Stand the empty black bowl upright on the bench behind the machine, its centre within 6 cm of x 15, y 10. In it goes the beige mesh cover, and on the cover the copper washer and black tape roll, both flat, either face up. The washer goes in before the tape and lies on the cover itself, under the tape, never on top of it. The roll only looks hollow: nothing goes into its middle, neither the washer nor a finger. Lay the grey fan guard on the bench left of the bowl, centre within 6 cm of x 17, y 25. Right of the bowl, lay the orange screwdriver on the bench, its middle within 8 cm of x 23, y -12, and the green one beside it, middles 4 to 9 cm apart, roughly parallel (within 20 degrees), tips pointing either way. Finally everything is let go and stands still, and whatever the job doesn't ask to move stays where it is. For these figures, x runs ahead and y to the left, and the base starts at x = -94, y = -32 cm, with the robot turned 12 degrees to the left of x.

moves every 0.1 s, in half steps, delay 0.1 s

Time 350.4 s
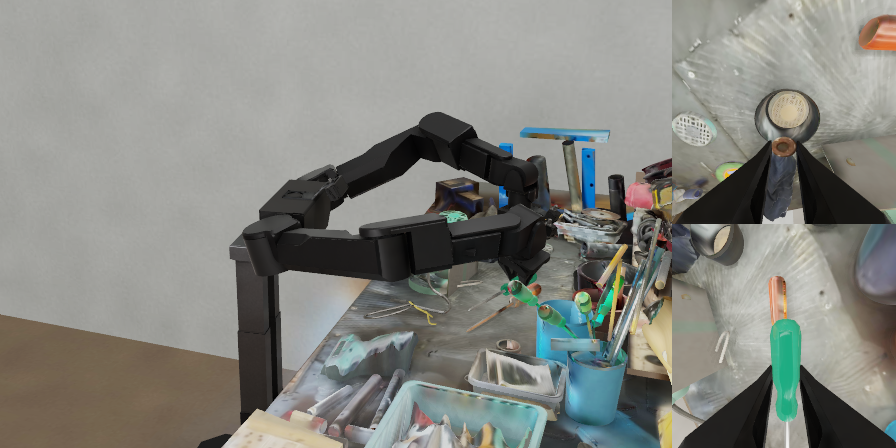C521 R597685647507592538567524430029e519641609 L608686710501600499432500427028e561625773

R558552495498502500500 L497506495
R543554492 L497506497
R532556489 L497504497
R514544489
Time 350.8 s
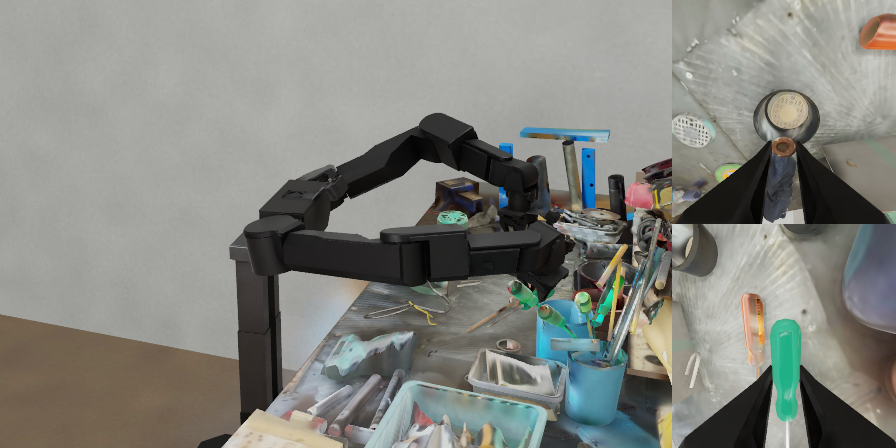C521 R607694648507592539568524430029e528647616 L608687710500600499432500427028e561626773

R504532489
R499516494
R497510495
R497508495498500500520
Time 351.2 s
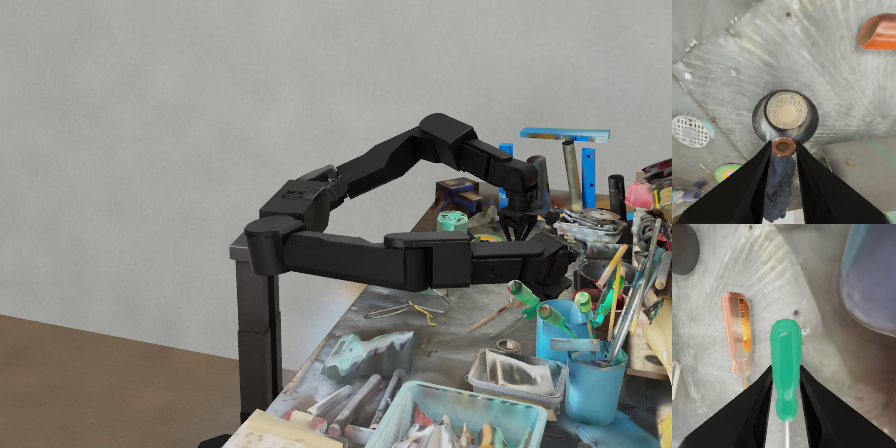C521 R609699647508592539567524430029e530649617 L607687709500600500431500427028e561626773

R497508495498500500520
R497508495496498501513
R497508495
R499482494
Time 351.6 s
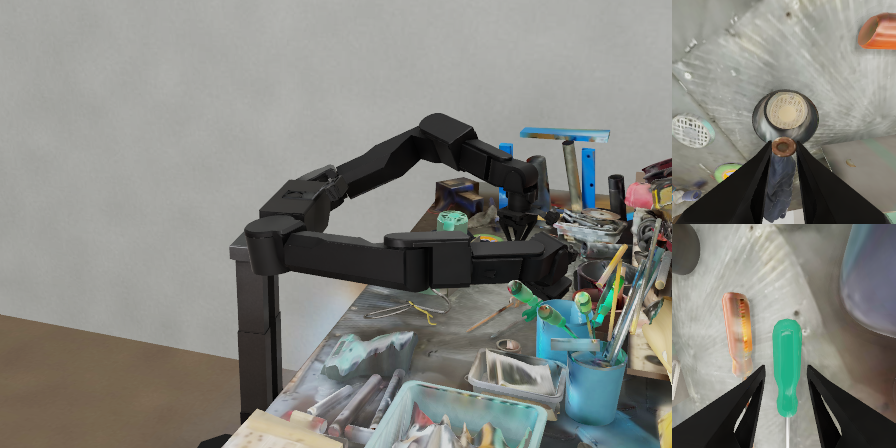C521 R609699647508592539567524430047e529649617 L607687709500600500431500427028e561626773

R497456497
R492444481499504496518
R486438466498508492518
R471456451496510493511
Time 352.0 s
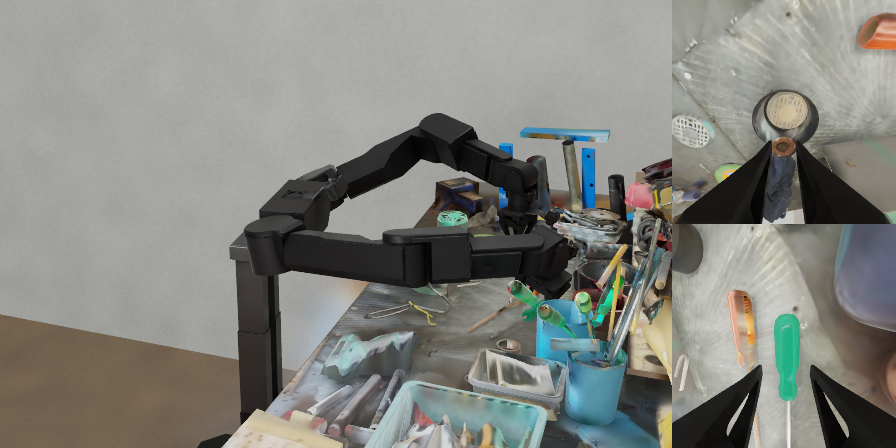C521 R607692644509593536566522428063e526646615 L607687710500600500431500427028e561626773

R461478443497512495500
R453490447493510495500
R453492455490510494500e437472459
R450488460490510492500e434468462
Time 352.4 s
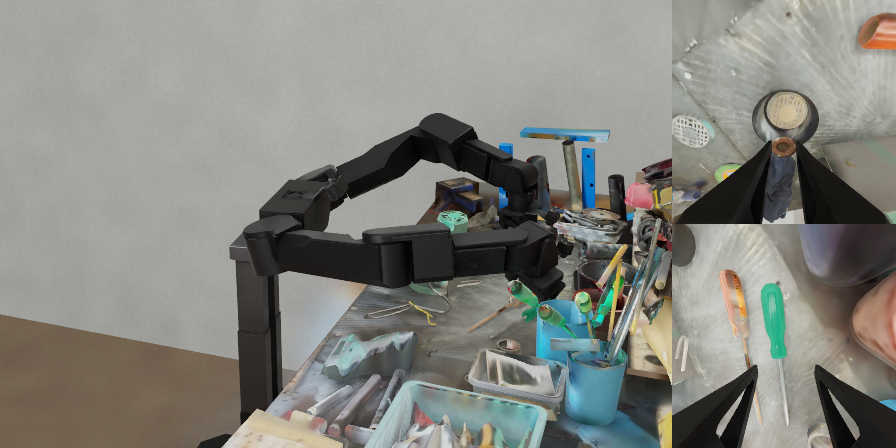C521 R600689633517593533558518420064e516643606 L607687709500600500431500427028e561626773

R449490454488510494500
R449494454490512494500
R454498451490514494500
R456492452492510494500
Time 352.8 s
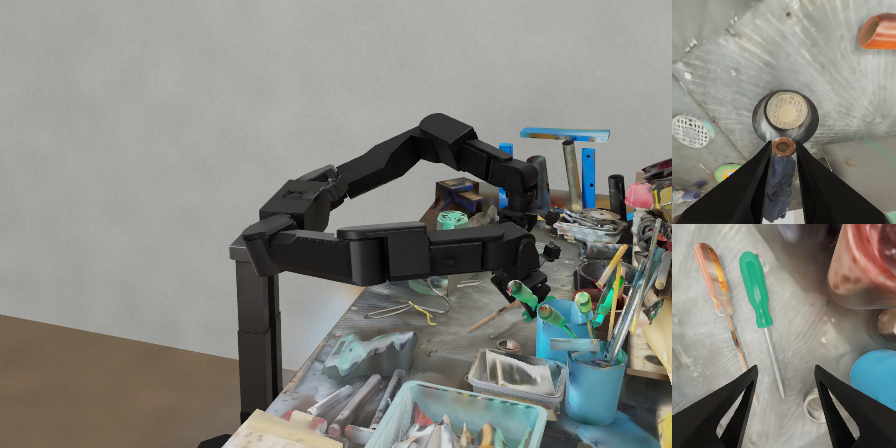C521 R592688622524594523549509413064e504639599 L607687709500600500431500427028e561626773

R467492452492510494500
R479494470495506497500e470486493
R486496474495504497500e479486497
R487496470495504497500
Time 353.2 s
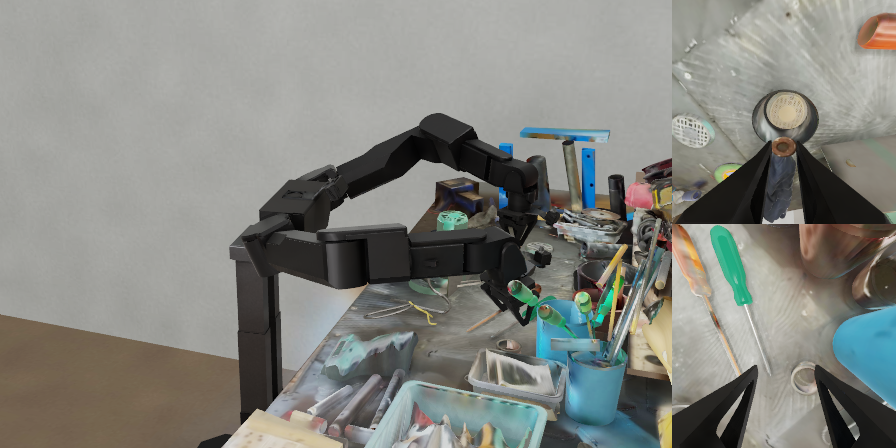C521 R588688613528594517543504410064e496638595 L607687709500600500431500427028e561626773

R487496472497504497500
R489498470498506498500
R492496483
R497494486
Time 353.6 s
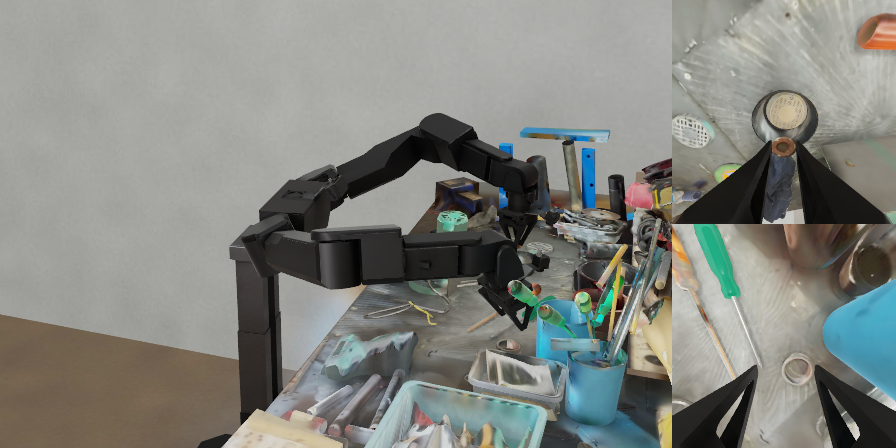C521 R586688610530594516541503409064e494638594 L607687709500600500431500427028e561626773

R498496482497502497500
R497498478
R495498477
R497498476498504498500
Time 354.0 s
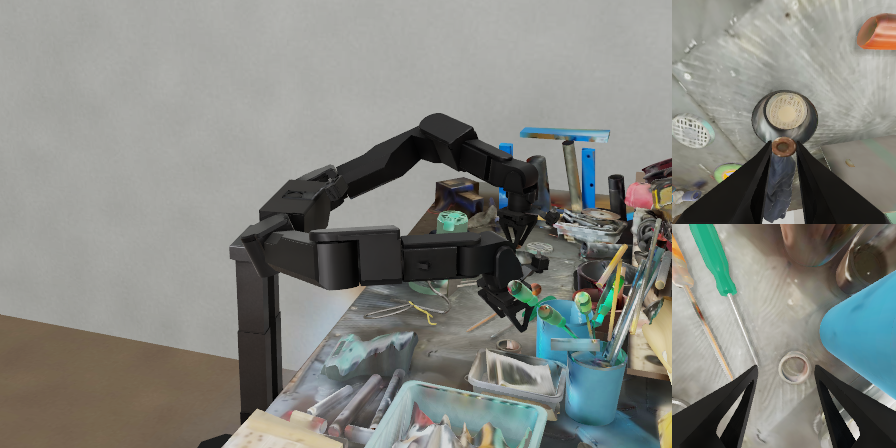C521 R586688608530594515541501409064e493638594 L607687709500600500431500427028e561626773

R499498476498506498500
R496498482
R497496486
R498496490
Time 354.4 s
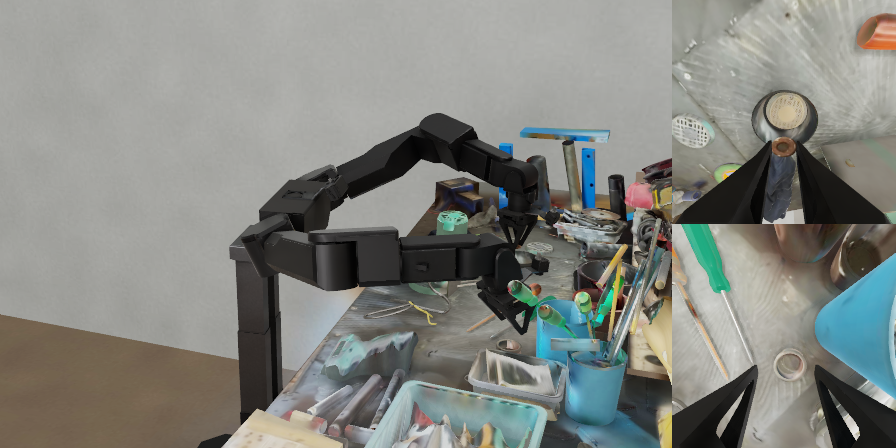C521 R585689606531594514540501408064e493639594 L607687709500600500431500427028e561626773

R500496492
R500496490
R500496492
R499496494
hold
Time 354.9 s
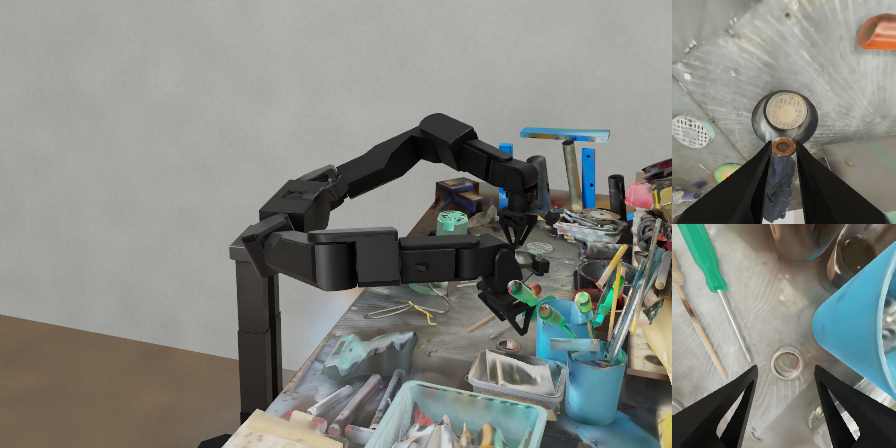C521 R585688605531594514539500408064e493639594 L607687709500600500431500427028e561626773

hold
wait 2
R493524495497500507500 L511512493500498500500
R486550491495500515500 L520526487
R489566496495500515500 L516534488
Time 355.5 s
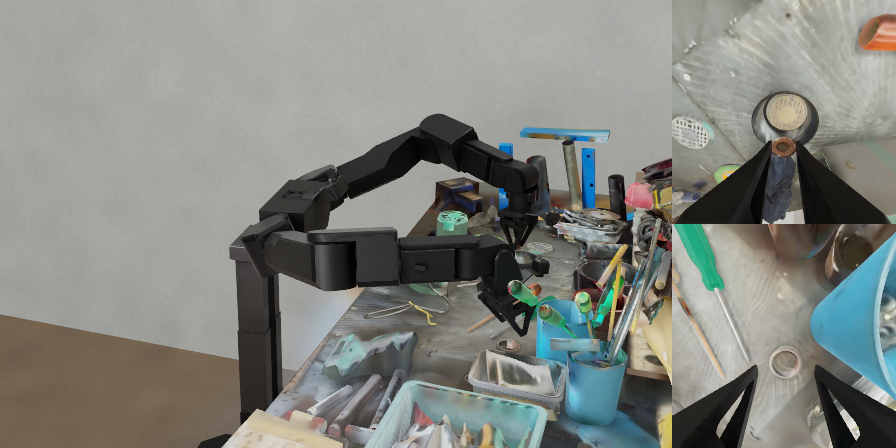C521 R584690604529595512539500408064e493639593 L608689708500600500431500427028e562627772

R498570502497498513500 L511534495502496500500
R500556508500498508500 L507530503
R503536505 L504534501
R502518510 L503536503
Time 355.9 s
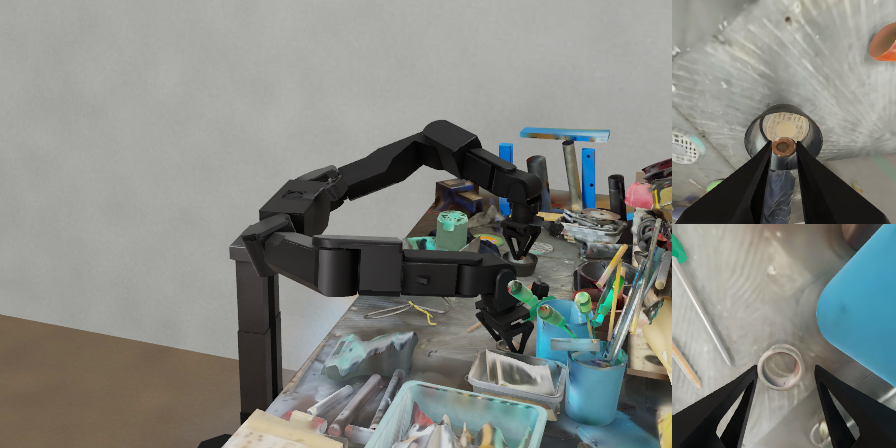C521 R583700602524596510538500407064e495641593 L610695707500600499432500426028e564631770

R502512510 L501536504
R500512510499498504495 L499522504
R500514510498498502495 L497512503
R502512510500496502493e506512499 L498506502502500500514
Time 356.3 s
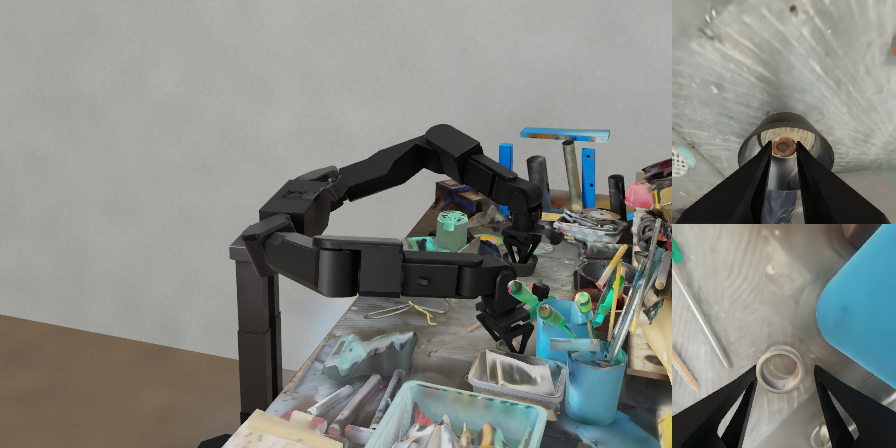C521 R584700602525596510537500407061e495642593 L610699707500600499433500426028e565633769

R501512512501496504493e506512499 L499506504502500500510
R503510512502498502493 L498506502500502500505
R502504508500498500493 L498506502
R500504508500498502493 L499480504
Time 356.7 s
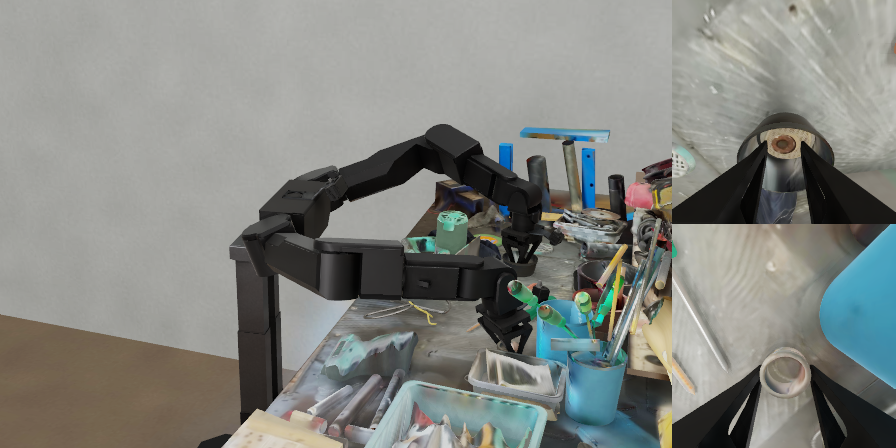C521 R584701602524597510538500408050e495643593 L610699707500600499432500426038e565632769

R499504506500498502493 L499454504
R501504506500500500495 L507430511497502497500
R501504504500500500495 L512412516492506492500
R498504502500498502506 L514420517490504492500
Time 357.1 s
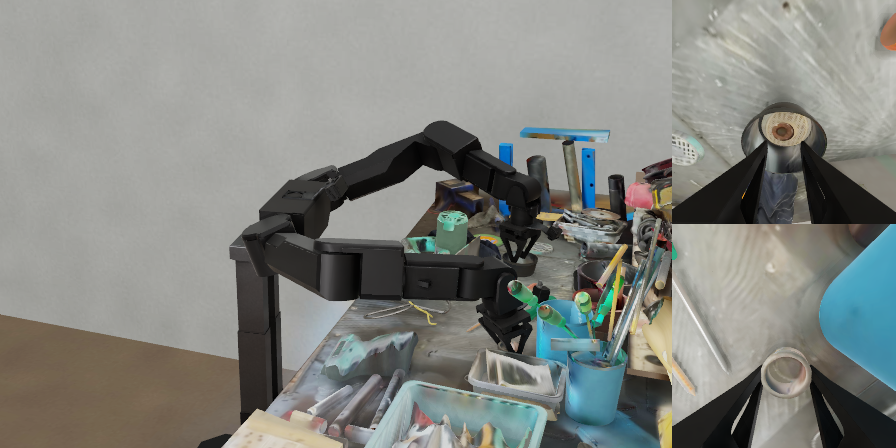C521 R584701602524597510538500407049e495643593 L609691708501600501429501430038e563629772

R492476500 L522418540484508491500
R487448497 L525412556479518488500
R488430494 L529402571474518485500
R492422494503502493500 L526400570474518485500
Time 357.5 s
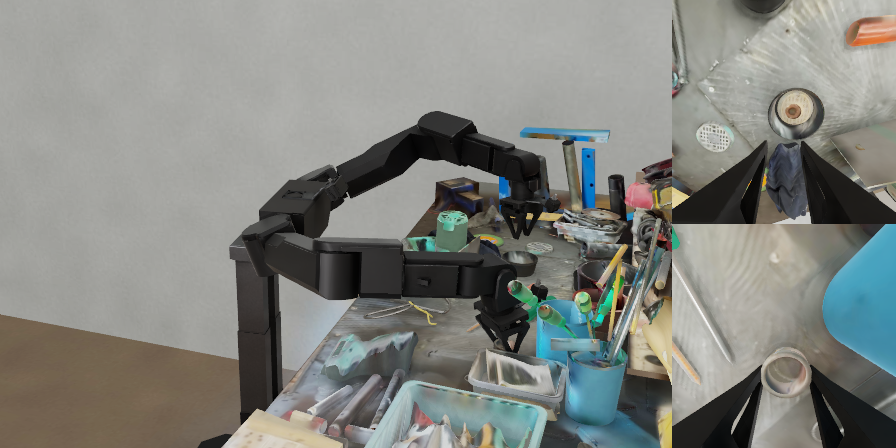C521 R581697602520598509539500408049e494642593 L612677716506599489420498440038e560625782

R497450497503502493500 L522412559478518486500
R499476496 L519420549480516486500
R497488495 L520430545483510488500e476482538
R497488495 L520434545486506491500e477482532
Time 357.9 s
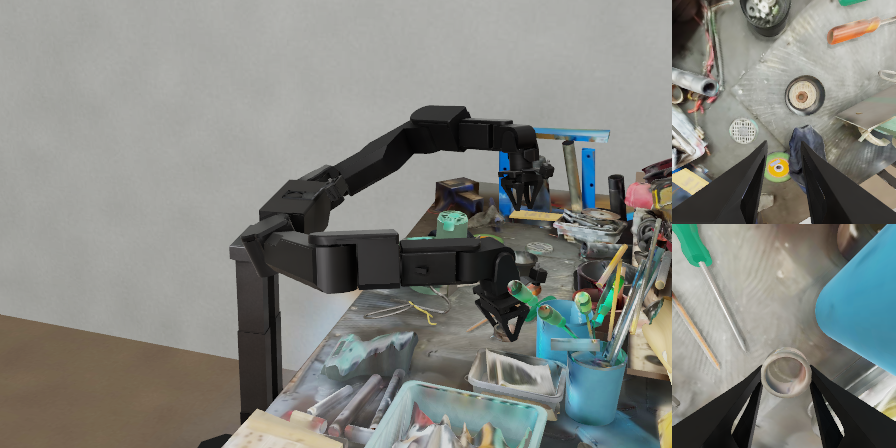C521 R581692603521597509540500408049e493639593 L614666724510597477412498453038e556624793

R499488494e495486503 L518442541488506492500
R499488494e495486503 L518454535487504495500
R496492493 L513458532487502495500
L512462524489502496500
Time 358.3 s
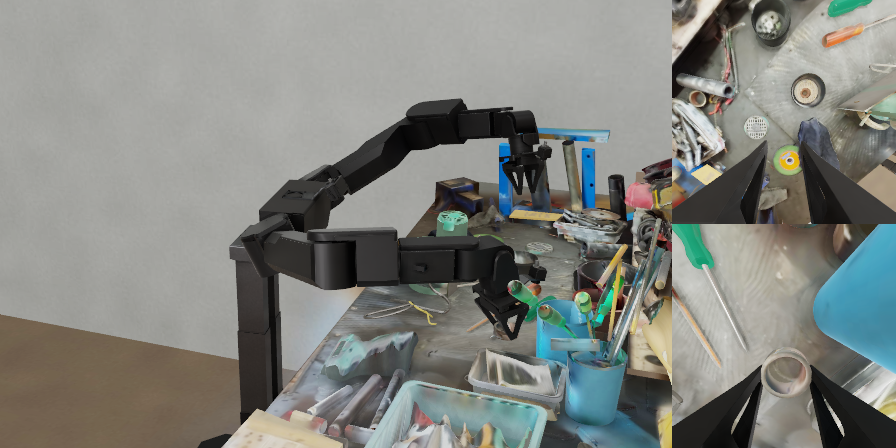C521 R581691603522597510539500408049e492638594 L616658730512595471409500459038e554623797

L508472517493500497500e487486507
L509472514491500496500e487484505
L508472519495500495500
L508472519493500497500
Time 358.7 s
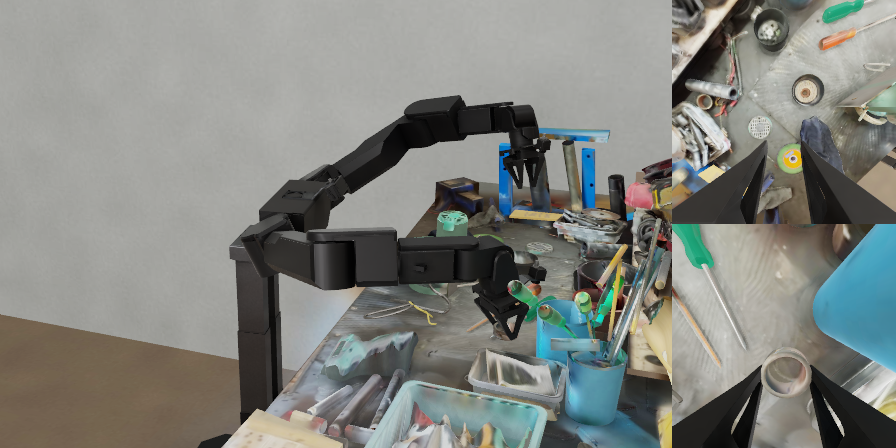C521 R581690602522597510539500408049e492638594 L617655732513594467407500463038e553622798

L509474521493500497500
L509472521493498497500
L506472519493498497500
L506476515493498497500
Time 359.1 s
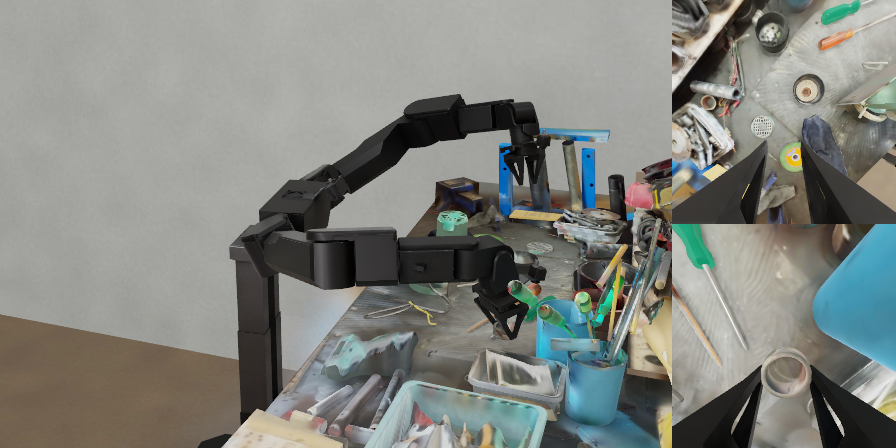C521 R581690602523597510539500408049e492638594 L617654734513593467407500464038e553622799

L505478511493498497500
L504478509493498497500
L502480510493498497500
L502480510494498499500
